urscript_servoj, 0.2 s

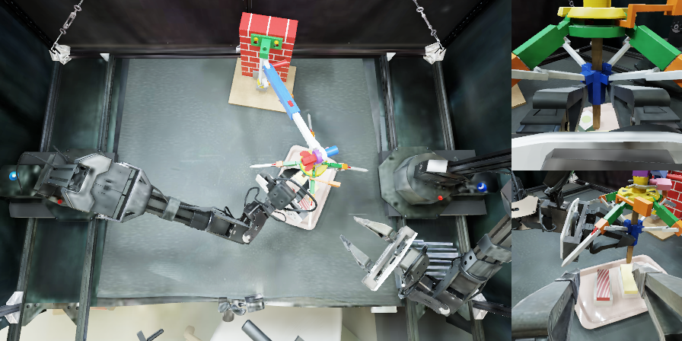R joints 74 7 43 -65 101 143, -137 -230 189, 65 75 -14, 76 -65 2, 43. L joints -17 41 -4 -77 -63 51, 9 -147 129, 67 -73 -12, -74 -67 0, 20. Camera -165 -10 877, 23 -1 -97, -1 -100 1
servoj([1.2990, 0.1173, 0.7521, -1.1295, 1.7554, 2.5035]) # right
rq_move(77) # right
servoj([-0.2932, 0.7229, -0.0764, -1.3360, -1.1033, 0.8952]) # left
rq_move(173) # left

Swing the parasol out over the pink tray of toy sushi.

rq_move(74) # right
servoj([-0.2948, 0.7091, -0.0828, -1.3387, -1.1033, 0.9055]) # left
rq_move(255) # left
